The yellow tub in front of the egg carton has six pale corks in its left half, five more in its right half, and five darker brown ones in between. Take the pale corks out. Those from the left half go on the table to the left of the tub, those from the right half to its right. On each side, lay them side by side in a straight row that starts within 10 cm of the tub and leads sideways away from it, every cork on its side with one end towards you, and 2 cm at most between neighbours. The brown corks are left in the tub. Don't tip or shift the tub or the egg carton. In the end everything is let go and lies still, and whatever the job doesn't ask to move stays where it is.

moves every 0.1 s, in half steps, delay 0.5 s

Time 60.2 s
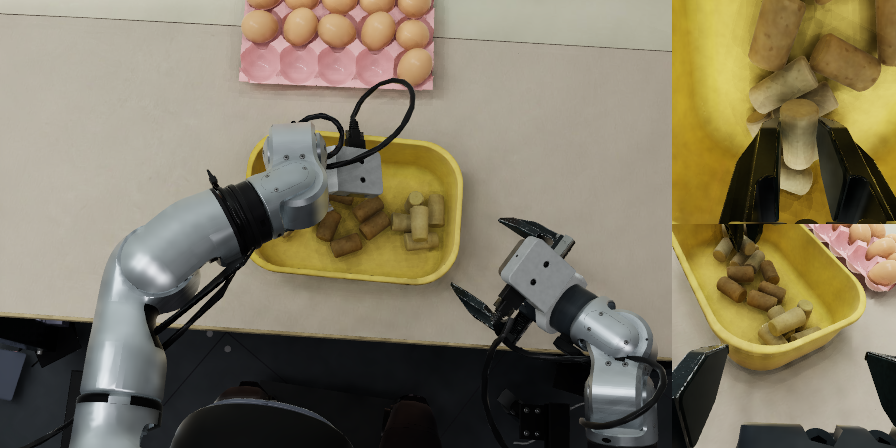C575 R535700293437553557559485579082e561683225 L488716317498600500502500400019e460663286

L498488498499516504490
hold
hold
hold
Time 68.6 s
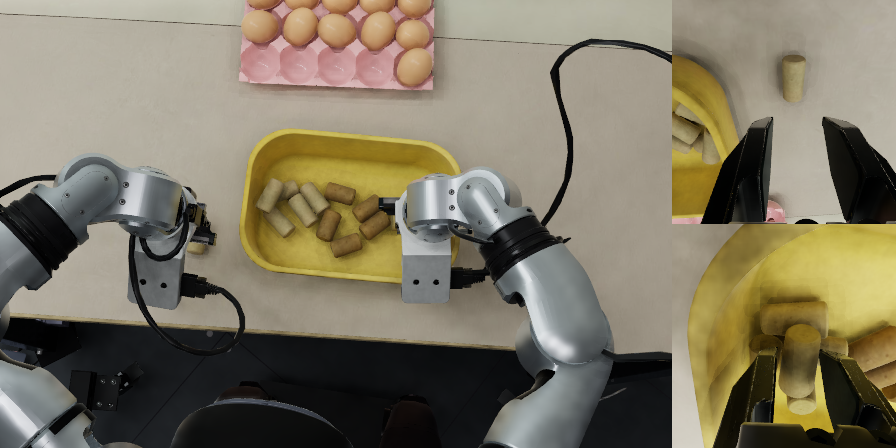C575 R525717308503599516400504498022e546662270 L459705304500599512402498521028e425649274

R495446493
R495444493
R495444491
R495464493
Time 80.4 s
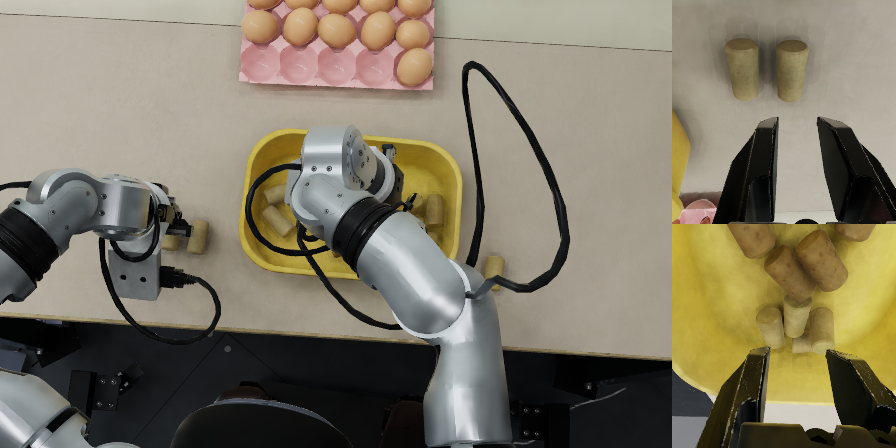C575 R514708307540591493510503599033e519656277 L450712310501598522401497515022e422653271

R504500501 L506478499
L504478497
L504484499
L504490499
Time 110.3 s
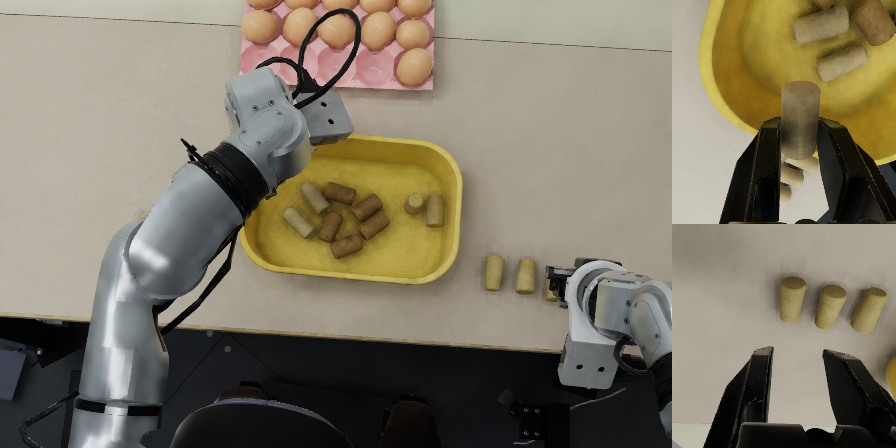C575 R564704288504595532400502508029e566639241 L480705321498600493533494406018e463652285

R487490508500514502521 L471496494501532504490
R481486513499520504513 L460496489501546506490
R480482517499522504500 L460500489503550508490
R480484517499524504500 L460500491503550508490
R482484517500526502500 L462500491503550506490
R480486517500526502500 L462500491503552506490
R478486515499524504500 L462500491503552506490
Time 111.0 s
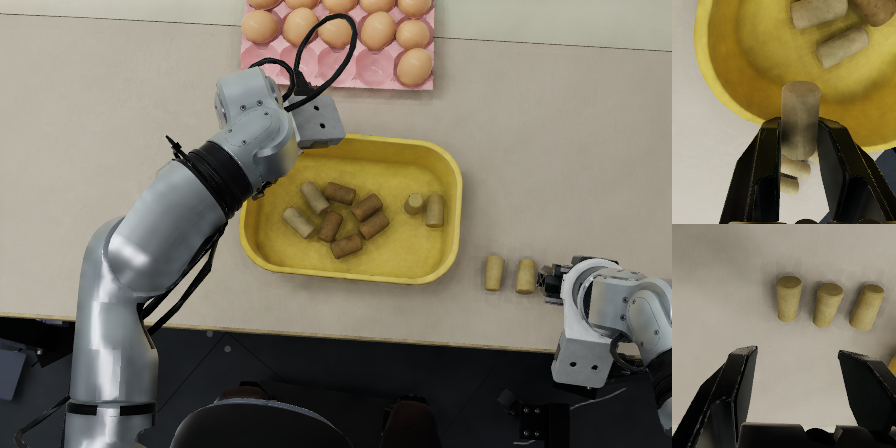C575 R563703289506595531401502513049e566639241 L477704320497600492524493403018e459651286

R480488515499524504500 L464500491503552506490
R480488515499524504500 L464500491503550506490
R480490517498526502500 L462500491503550506490
R478490515498526502500 L464500491503552506490
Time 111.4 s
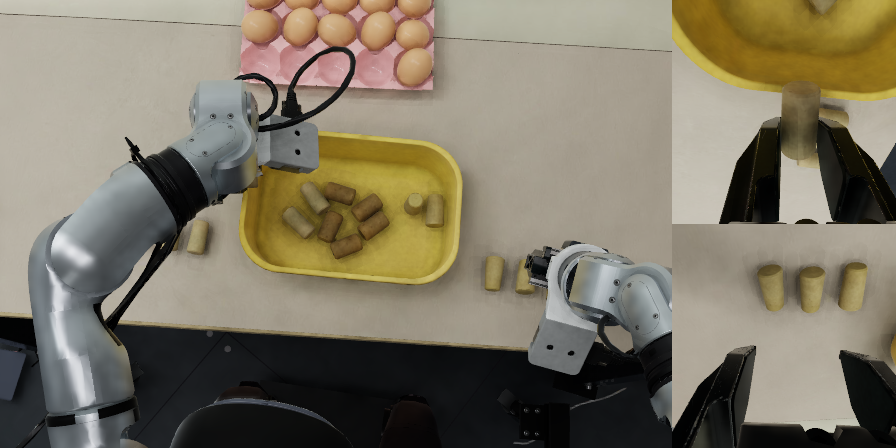C575 R560701291509595529403501526050e565639244 L469703318491599495497494400018e449648285

R480490515498526502500 L465502493503552504490
R480490515499524504500 L465502493503552504490
R480490517499524504500 L465502493503552504490
R478488517501524504500 L464502491503552506490
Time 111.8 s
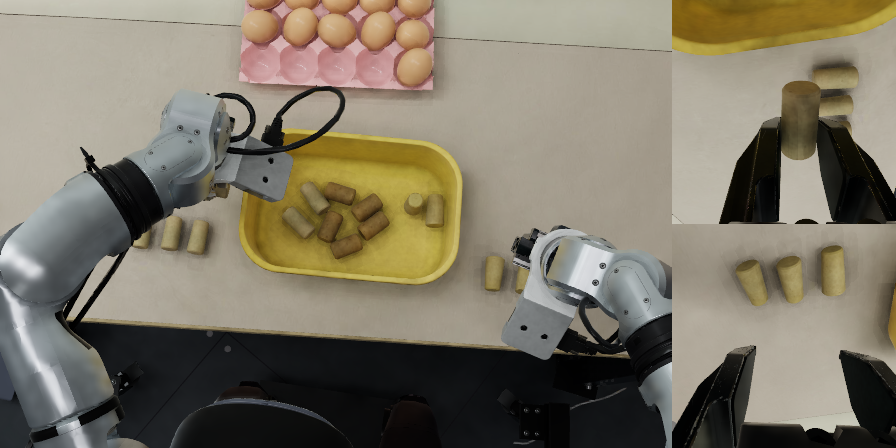C575 R555699294512596526409500540050e564638247 L461703316487599499467495406018e439645282

R481488521500526502500 L464504491503552506490
R480488519500526502500 L464506491503552506490
R478490519500524502500 L464508491503552504490
R481488521503526504500 L466508490503550504490
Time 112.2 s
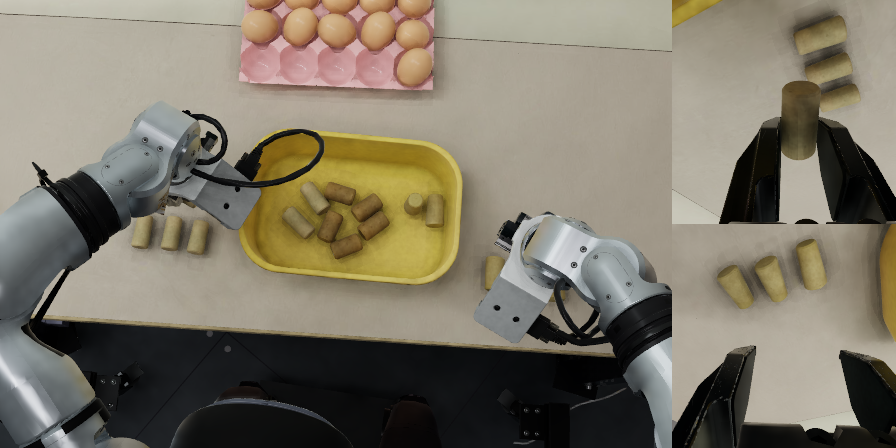C575 R552699295514596523414500551050e562638250 L455703315485599503445495417018e433644278

R479490521501526504500 L466510490501550504490
R481490521501526504500 L465512493501550506490
R481490521500526502500 L465516493503550506490
R481490521500526502500 L462520491501550506490
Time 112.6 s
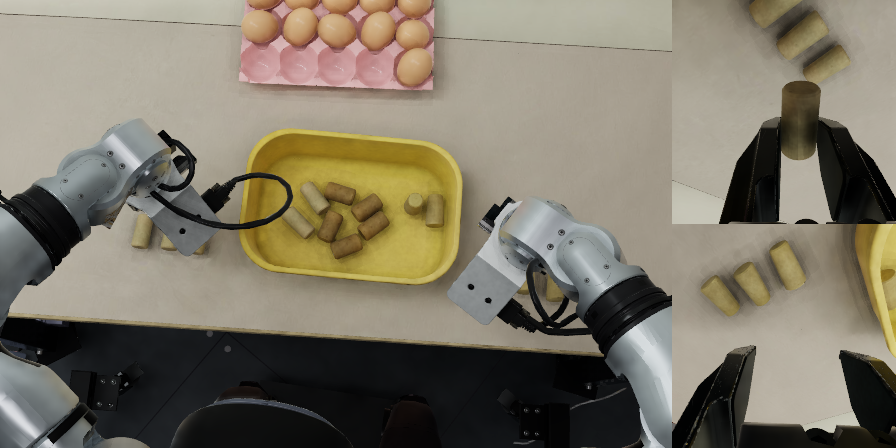C575 R548698297516597520422500562050e560638254 L447704314484598510424494436018e427644274

R481490521502526502500 L466528490501550506490
R481490521502526502500e485510520 L468534490499548506490
R481492521502526502500e485510520 L475540491501548506490
R481492523501526504500 L481542492501548506490
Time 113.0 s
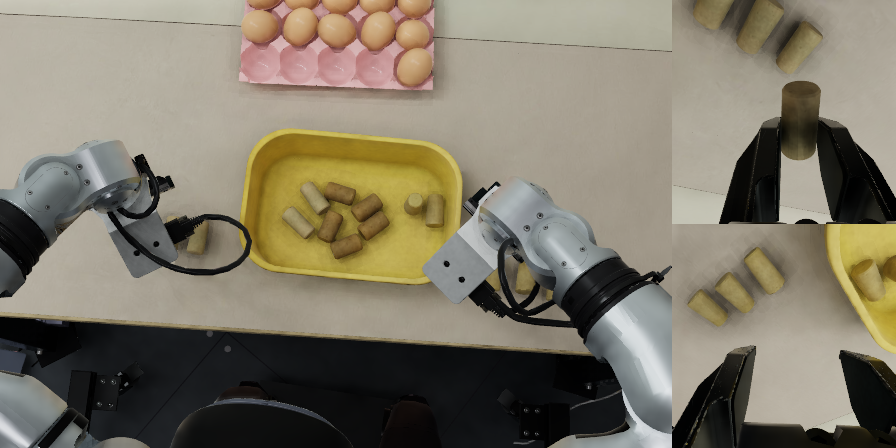C575 R543698300517597516433500574050e557639258 L440705312485598517407492463018e423645270

R483494520501526504500 L487544496501548506490
R483496520501526504500 L494542497501548506490
R482500518500526502500 L500544498501532504490
R482500518500526502500 L504546497500518502490
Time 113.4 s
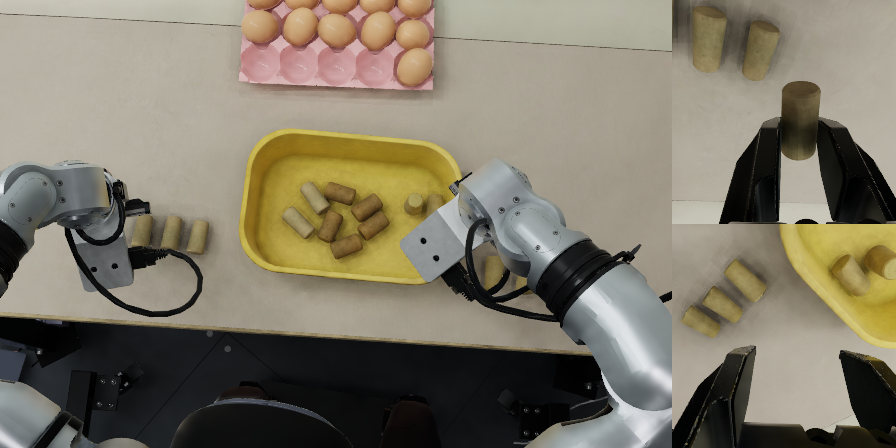C575 R539698302519597513442500581050e554640262 L436709311488597521401490488018e421646268

R484502518500526502500 L508540499500506500490
R484504518500526502500 L506532499
R486506518500526502500 L508518497
R488506516500526502500 L508510497
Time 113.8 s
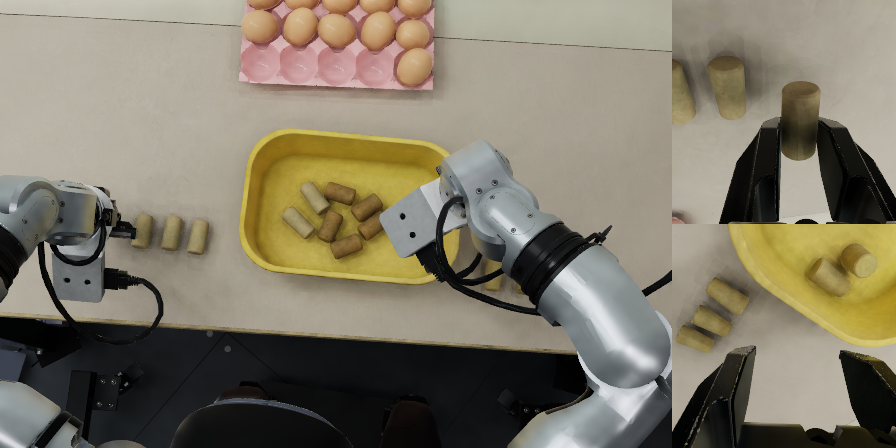C575 R535699305519598509455500589050e550642266 L432717310490597524402486516018e420648269

R490508515500526502500 L507506495500500498506
R490510513500526502500 L507506493
R494512513500526502500 L505506493498502498514
R495510511503526504500 L503504494
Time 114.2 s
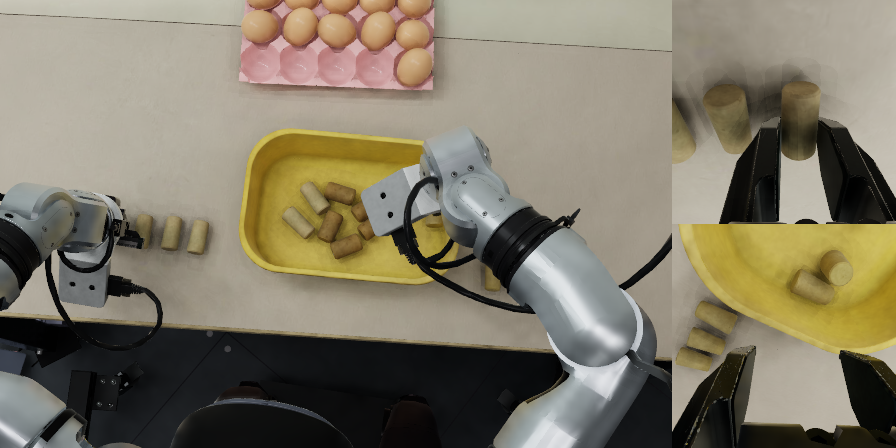C575 R531701307519598506466501594050e546644270 L433722310491596525403486518018e421650270

R497508510503526504500 L503502494
R499506510502524502500 L503500494498500498492
R499506510500524502500 L503484496500500498491
R501506508500524502500 L501470496500500498494
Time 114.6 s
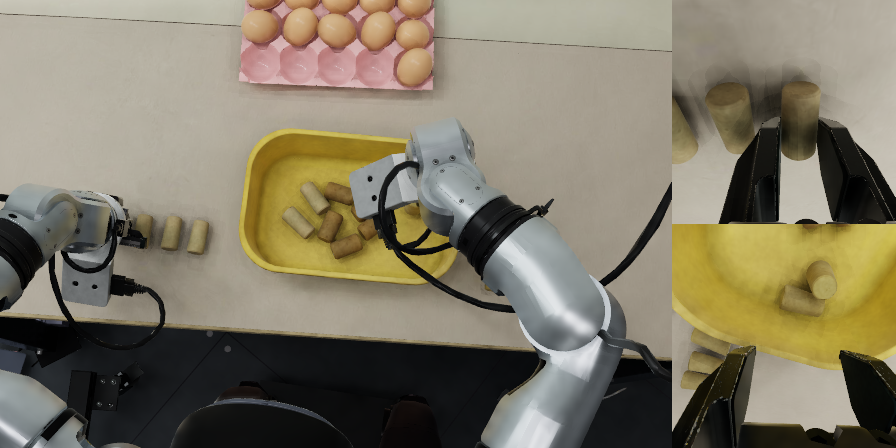C575 R528704309518598501481502598050e542647273 L434722310491596526403486519022e421651270

R503504506502518502500 L503452496
R503502506502510500500 L505448493
R503500508 L505452493
R503498508 L507462493
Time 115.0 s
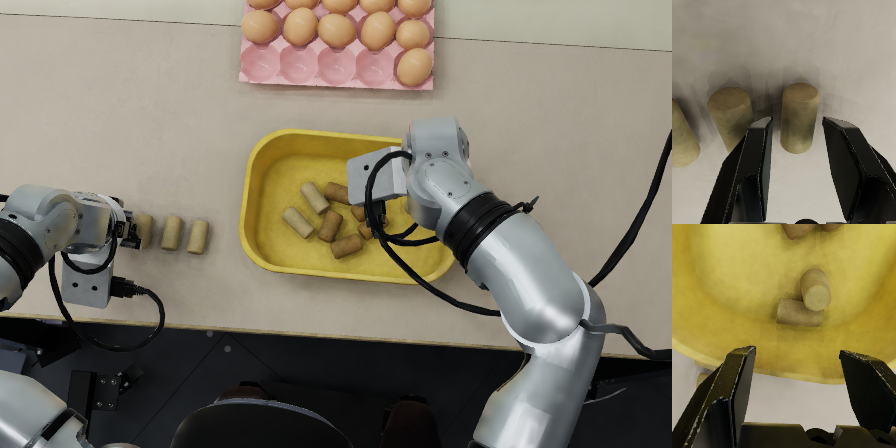C575 R527707310517599498495503600050e539650274 L434722310491596525403486519024e421650270

R505496505 L505472493e495502493
R503494506 L505476495498500498506e493504493
R503494506 L506478499500500498506
R503494506 L506476503
